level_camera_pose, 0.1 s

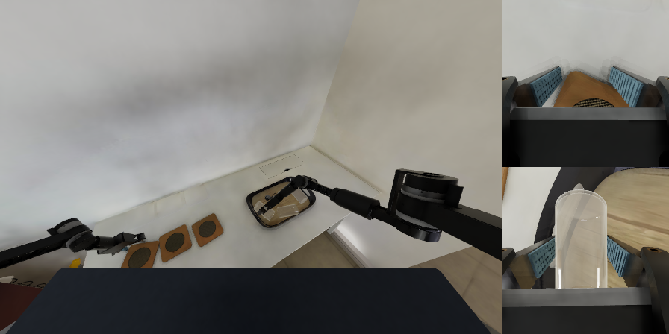R 71 810 474, -47 88 7, 61 26 75, 65. L -634 828 281, -20 93 31, 83 0 56, 72. Base. Camera 844, 0 68 74, 100 0 0
R518703368453588507561526575065 L341707320480593531583500556072 B500500500

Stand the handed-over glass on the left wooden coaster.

R518699368453588507561526575060 L343702323481594529582498558071
